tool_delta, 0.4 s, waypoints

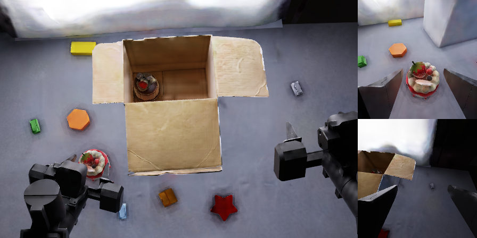R 226 633 184, -16 57 80, 98 0 19, 86. L -189 840 155, 20 56 80, 97 1 -25, 69. Camera 893, 0 96 29, 100 0 0

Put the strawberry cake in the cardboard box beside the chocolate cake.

R500500500 L496500506501500499458
